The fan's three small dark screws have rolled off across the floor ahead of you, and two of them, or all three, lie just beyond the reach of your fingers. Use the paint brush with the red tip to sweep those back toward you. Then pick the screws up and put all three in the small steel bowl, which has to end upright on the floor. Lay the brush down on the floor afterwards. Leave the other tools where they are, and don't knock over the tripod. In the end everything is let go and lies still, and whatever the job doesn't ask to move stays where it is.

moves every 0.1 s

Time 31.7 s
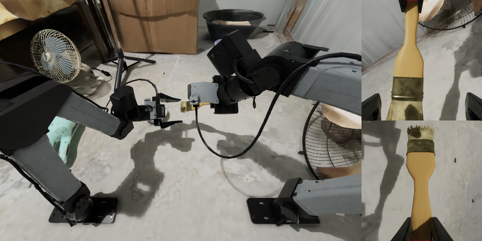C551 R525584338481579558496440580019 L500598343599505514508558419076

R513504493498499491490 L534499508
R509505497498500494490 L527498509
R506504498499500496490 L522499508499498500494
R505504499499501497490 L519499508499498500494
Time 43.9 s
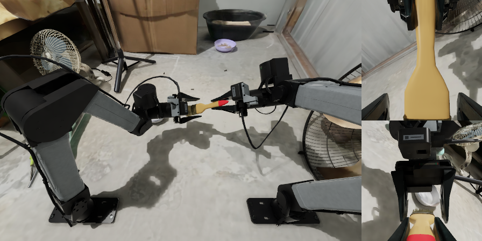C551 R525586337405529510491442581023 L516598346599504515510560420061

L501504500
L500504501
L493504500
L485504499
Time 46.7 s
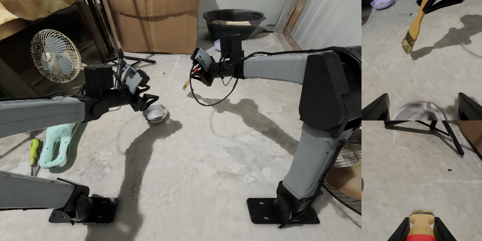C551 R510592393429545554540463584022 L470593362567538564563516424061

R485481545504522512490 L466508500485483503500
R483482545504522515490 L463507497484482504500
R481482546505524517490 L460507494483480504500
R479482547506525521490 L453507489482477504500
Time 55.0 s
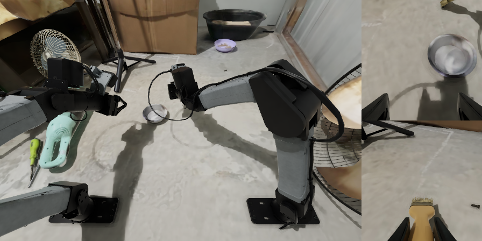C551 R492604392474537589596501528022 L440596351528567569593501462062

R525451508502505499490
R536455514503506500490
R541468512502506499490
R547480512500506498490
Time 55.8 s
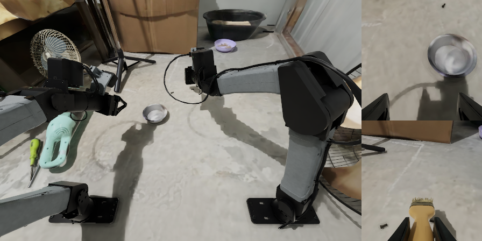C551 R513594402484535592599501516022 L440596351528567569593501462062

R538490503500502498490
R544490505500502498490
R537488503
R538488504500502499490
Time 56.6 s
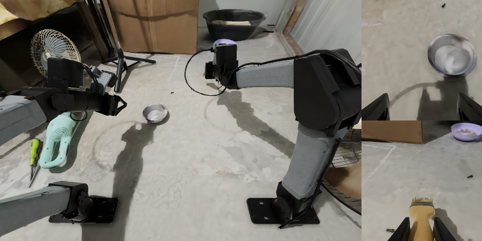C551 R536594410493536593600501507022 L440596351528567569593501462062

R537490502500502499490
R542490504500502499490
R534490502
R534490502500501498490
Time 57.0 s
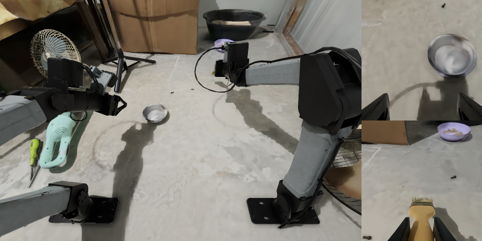C551 R548594413497537593600501503022 L440596351528567569593501462062

R528489502500500498490
R526489502500500498490
R522489502
R521488502500500499490
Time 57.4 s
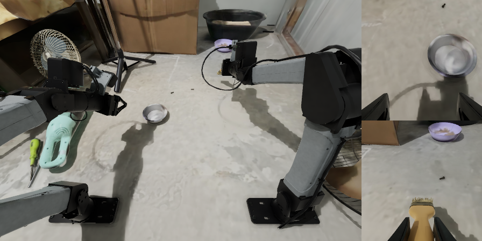C551 R556594414499537593600501501022 L440596351528567569593501462062

R516489501
R512490501500500499490
R510492500
R510493500
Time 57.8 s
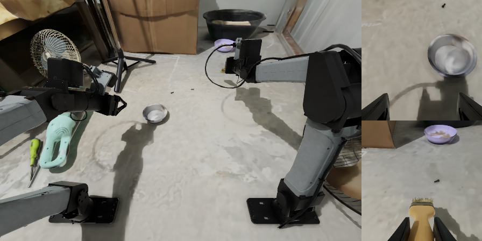C551 R559592416500536593600501500022 L440596351528567569593501462062

R511495500
R513496501499500498490
R511496501
R508496500
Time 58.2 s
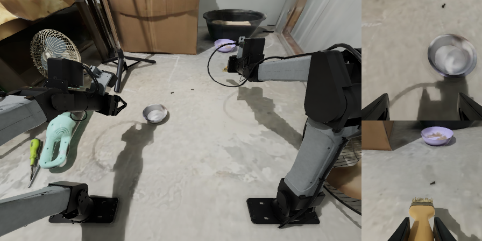C551 R562591416501536593600501499022 L440596351528567569593501462062

R505498499
R503500498
R503500498
R503500498
R503500498
R503500498
R503500498
R503500498
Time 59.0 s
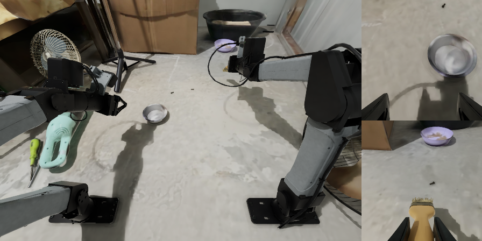C551 R562591416501536593600500499022 L440596351528567569593501462062

R503499498
R502498499
R501496499
R500495500
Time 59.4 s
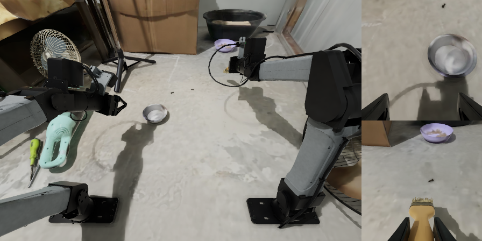C551 R563592416501538593600499500022 L440596351528567569593501462062

R500495500
R500495500
R500495500
R500495500
R500495500
R500495500
R500495500
R500495500
R500496500
R500496500
R500496500
R500496500
R501499507501501501490
R503501514502502501490
R505507527503504500490
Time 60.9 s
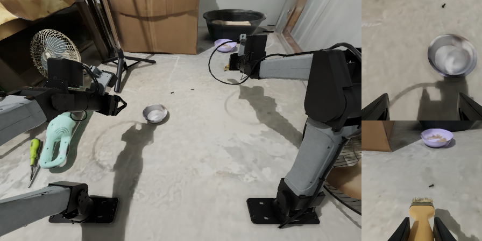C551 R563589419500535594600500500022 L440596351528567569593501462062

R507519537503506500490
R508526539503506500490
R510525540504508500490
R511519541505508500490
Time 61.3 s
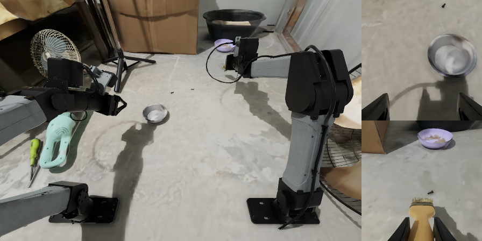C551 R564596431504534594600499496022 L440596351528567569593501462062

R512512545508509500490
R510509533506508501490
R511514531505508501490
R511519533504508501490
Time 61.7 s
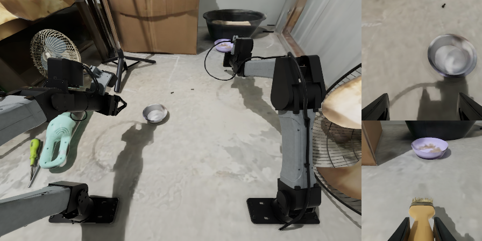C551 R565597443509527596600499492022 L440596351528567569593501462062

R511520533503508501490
R510529526499507501490
R510536518494506502490
R507535505492505502490
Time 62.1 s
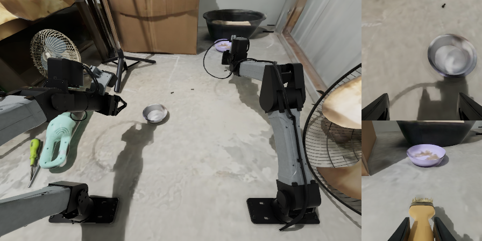C551 R567600452512524596599499488022 L440596351528567569593501462062

R505535493491504502490
R503532476490504502490
R501527464490503502490
R498507456494503503490
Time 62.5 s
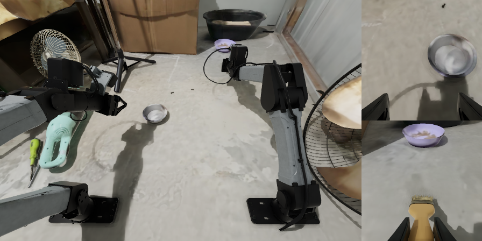C551 R568610446513534593599498487022 L440596351528567569593501462062

R497497453495503503490
R496498453496503502490
R493499454496503502490
R492500454496502502490
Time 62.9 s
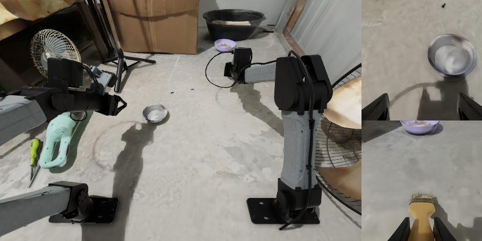C551 R568609431514539591599498486022 L440596351528567569593501462062

R492501453496502502490
R493502452496502503490
R494502452495503503490
R494503452495503502490
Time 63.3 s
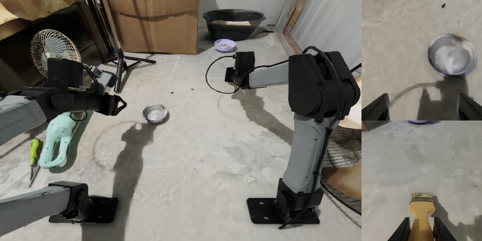C551 R566608419513543589599499486022 L440596351528567569593501462062

R494504452495503502490
R494505450494503502490
R495506450494503502490
R496506450493503502490
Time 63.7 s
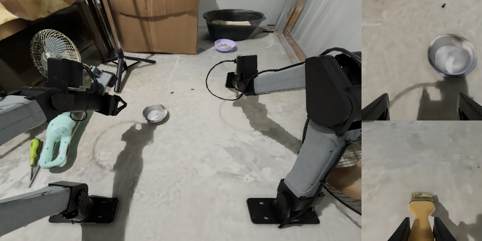C551 R564607404512547588599500487022 L440596351528567569593501462062

R497507450493503501490
R499496460495503501490
R500485470497503500490
R501470485501502500490
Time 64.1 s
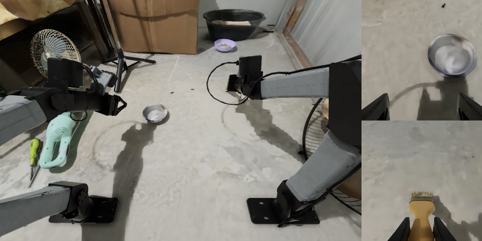C551 R563603394511549586599500487022 L440596351528567569593501462062

R502460493504501499490
R499469489507496499490
R495478482510492499490
R492499469511486499490
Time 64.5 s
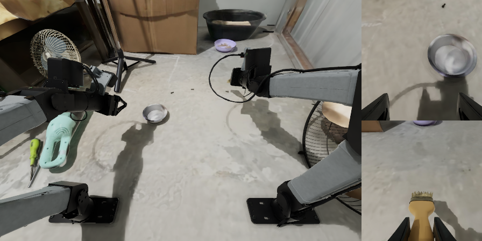C551 R562593390508543590600501491022 L440596351528567569593501462062

R488514463512482500490
R488515469511483500490
R486509472514483501490
R485500473517482502490
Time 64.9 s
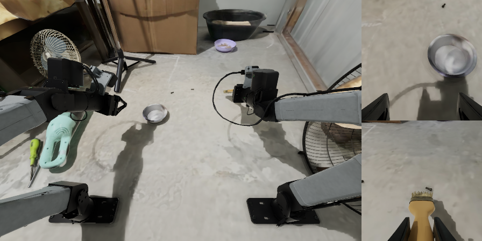C551 R560603379494539592600501507022 L440596351528567569593501462062

R486497473517483502490
R487496475516484502490
R487493480515486501490
R488494482513488501490
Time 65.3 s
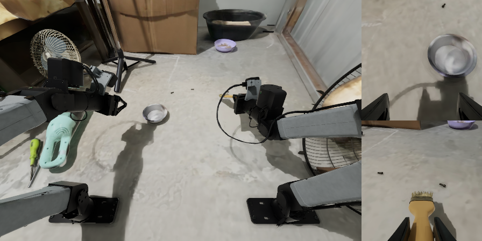C551 R558606371480530593598502520022 L440596351528567569593501462062

R491494484512490501490
R493495486510492501490
R495497487508493501490
R495500488506494501490
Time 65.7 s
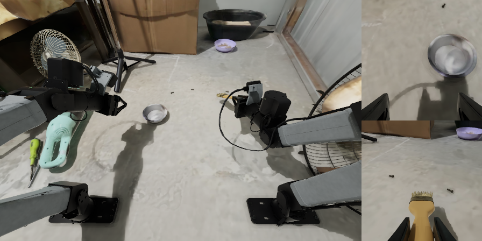C551 R556605368473522594596501528022 L440596351528567569593501462062

R495503488505494500490
R495506487504495500490
R496508487503495500490
R497508489502496500490
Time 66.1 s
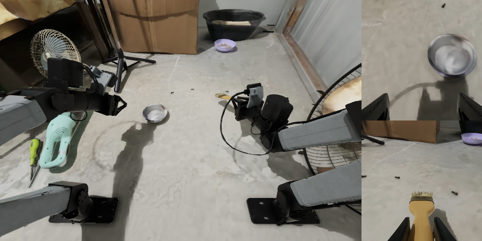C551 R555605366469518593595500532022 L440596351528567569593501462062

R499506492501497500490
R499505494
R499506494
R499507494
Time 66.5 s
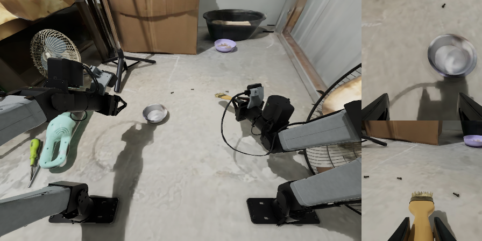C551 R555604365467517593594500533022 L440596351528567569593501462062

R499507494
R499507494
R499507494
R499507494
R499507494
R499507494
R499507494
R499507495
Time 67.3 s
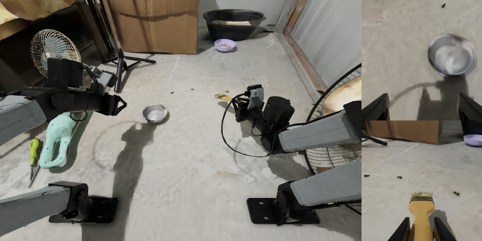C551 R555605364467517593594500533022 L440596351528567569593501462062

R499505497
R500502499
hold
hold
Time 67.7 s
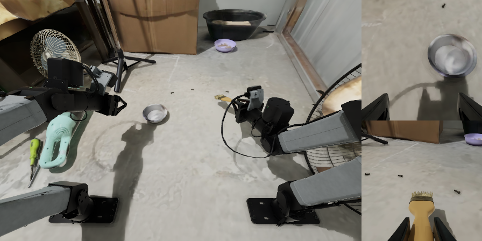C551 R555606364467517593594500534022 L440596351528567569593501462062

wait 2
R499505503499500500507
R498509506
R496518511496500499500
R495521515495501498500
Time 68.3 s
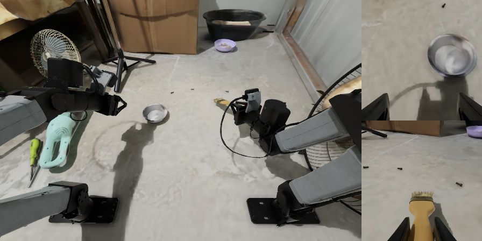C551 R555610365467521592594500534022 L440596351528567569593501462062

R497523513495501497500
R499524508495501497500
R502532498492501496500
R504541492489501496500
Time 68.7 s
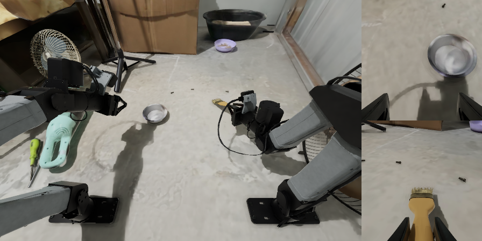C551 R554616367466524591594499535023 L440596351527567569593501462062

R505548488484501495500
R506555485480502494500
R505556485477502493500
R505558485474502492500
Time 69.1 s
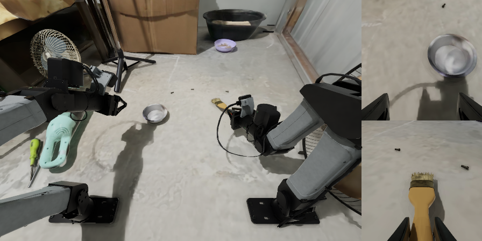C551 R554623366467530589594498535023 L440596351527567569593501462062

R506554486475502493500
R506548488477502493500
R505540489481502495500
R505533490484502496500
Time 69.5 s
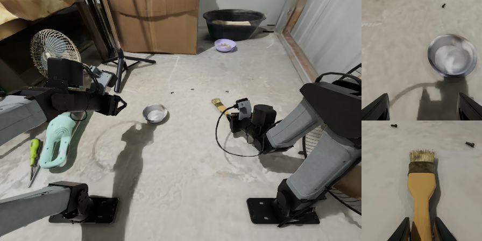C551 R555630365468542585594499535023 L440596351527567569593501462062

R504527491487502497520
R504524492489502497520
R504519494491502497513
R503514496493502498500
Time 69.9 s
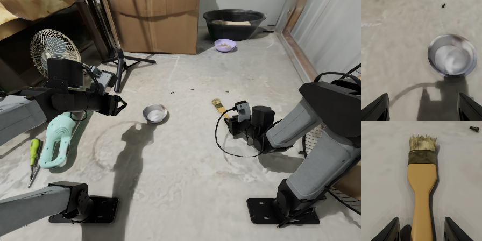C551 R555633363469547583594500535041 L440596351527567569593501462062

R503511497494502498500
R503510498495502498500
R502502498496502498500
R502495498496502498500
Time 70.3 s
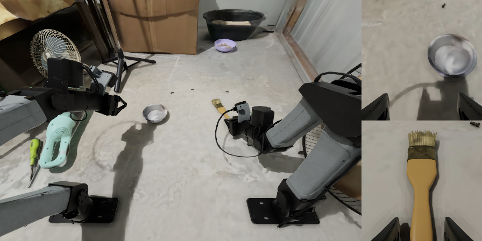C551 R555634363470549582594500535041 L440596351527567569593501462062

R503479501496501498500
R503464504497499498500
R506464515496495498500
R509476521493490497500
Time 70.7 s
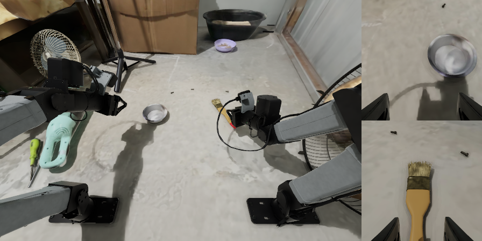C551 R556620368469545584593497536041 L440596351527567569593501462062

R512499526489486495500
R510512527487481495500
R505520521486481496500
R503519521487479496500
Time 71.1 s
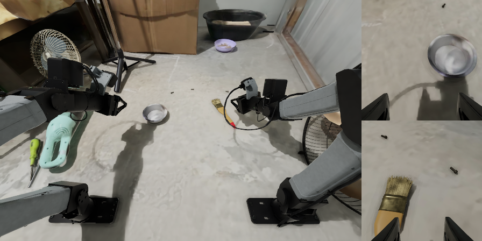C551 R562618379463550578589495546041 L440596351527567569593501462062

R503515523489478497500
R502512522491480497500
R504512522490480498500
R504513521489478498500
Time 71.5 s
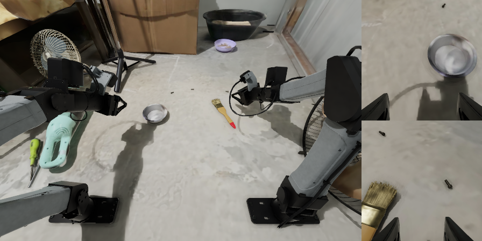C551 R565619393451555568578492562041 L440596351527567569593501462062

R503513520489480499500
R505513519489480499495
R503515516487479499495
R502515513487480499500
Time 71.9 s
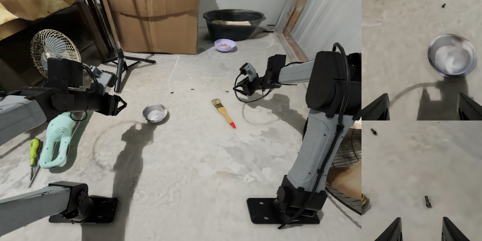C551 R569619407443558558566489575037 L440596351527567569593501462062

R499518509487482500500
R496521500486485501500
R493522498486487502500
R493519491487490503500
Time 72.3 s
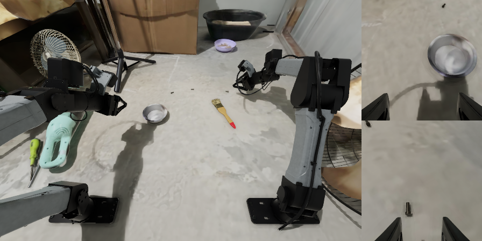C551 R571622415439562549555489583037 L440596351527567569593501462062

R491518488488493503500
R489517487489495504500
R489515491491497504500
R489515493492497504500
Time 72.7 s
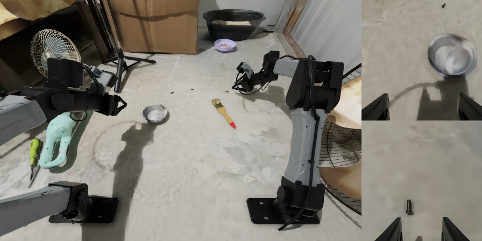C551 R570625415437564545552491585037 L440596351527567569593501462062

R489515493492497504500
R490511493493498504500
R488510492493498504500
R486511492493498504500
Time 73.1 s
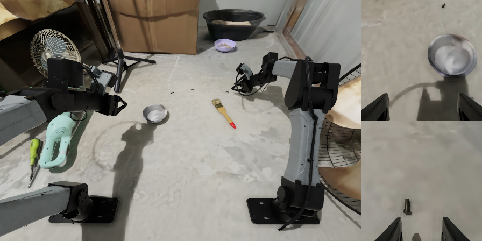C551 R570628415437564544552492585037 L440596351527567569593501462062

R486512493493498504500
R487511493493498504500
R489511492493498503500
R491507493493499503500
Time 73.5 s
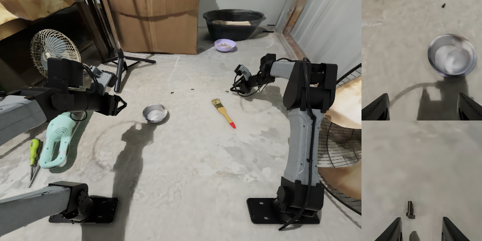C551 R569629415437564543551493586037 L440596351527567569593501462062

R492505493494499503500
R491505493494499503500
R492506493494499503500
R491506492494499503500
R492506492493499503500
R492506492493499503500
R491506492493499503500
R491506492493499503500
R491506492493499503500
R492506492493499503500
R492506492493499503500
R492506492493499503500
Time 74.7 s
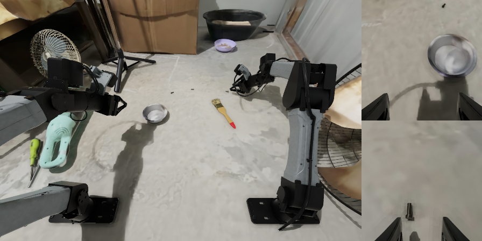C551 R569629416437564543551492586037 L440596351527567569593501462062

R493506491493499503500
R494506492494499503500
R494506492494499503500
R494506492494499503500
R494506492494499503500
R494506492494499503500
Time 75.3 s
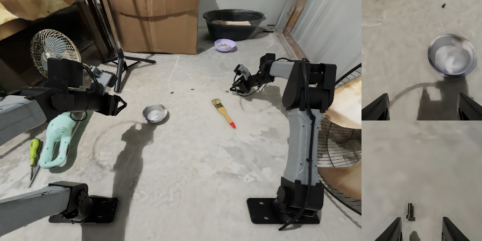C551 R568629415436564543551493586037 L440596351527567569593501462062

R494506492494499503500
R494505493495499503500
R495503494496500502500
R497500497
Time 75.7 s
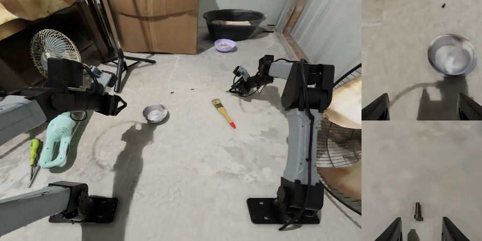C551 R567631414435565540550497587037 L440596351527567569593501462062

R499499498
R500499498
R500499498
R499501499
R498503499
R496508500
R495514501
R494519502
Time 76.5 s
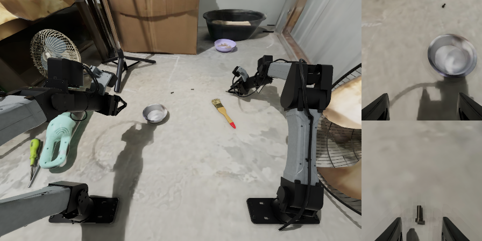C551 R566632414435565539550498587037 L440596351527567569593501462062

R494522502
R496520502
R497515501
R499510501
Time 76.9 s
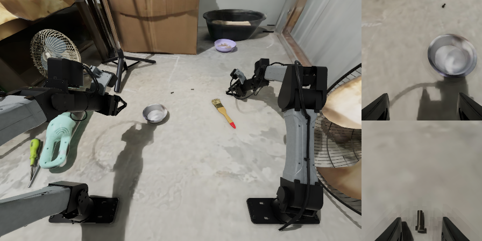C551 R564635415434564539550498587037 L440596351527567569593501462062

R500510500
R500510499498501500463
R501510498498501500463
R501510498498501499483
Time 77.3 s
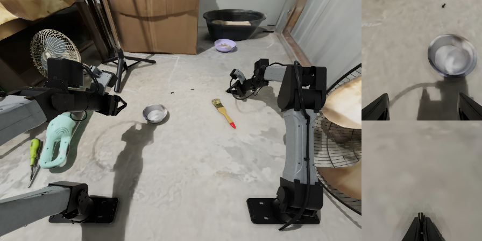C551 R564635415433563539549498587006 L440596351527567569593501462062

R502510498498501499495
R502510498498501499495
R502510498498501499495
R503503498
R504496497
R506479494
R508461492
R499451487499501498495
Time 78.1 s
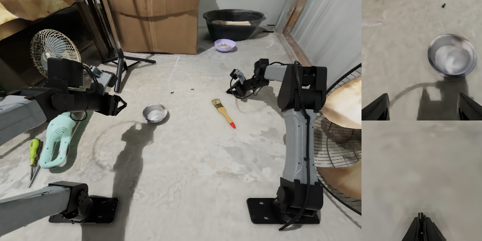C551 R564635413433565536549503587006 L440596351527567569593501462062

R489441485501501497495
R477445482503502496495
R467456481503502495495
R462472481502502495495
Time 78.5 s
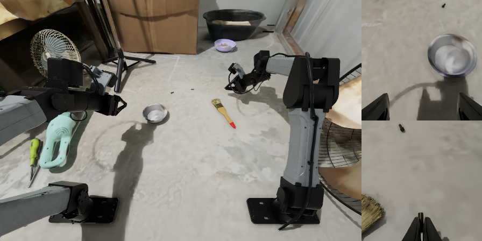C551 R556624407433566534548503588006 L440596351527567569593501462062

R463481485502503495495
R467484487502505495495
R469480489504506494495
R482475497506506495495
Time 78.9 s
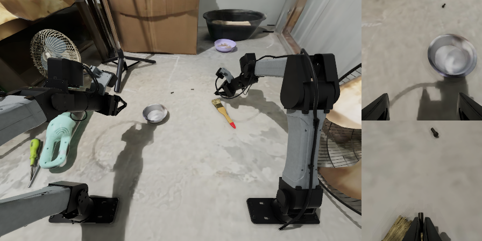C551 R542626399435570530547506588006 L440596351527567569593501462062

R480473498507505496495
R478474497507505496495
R472478491505506496495
R479478494505505496495
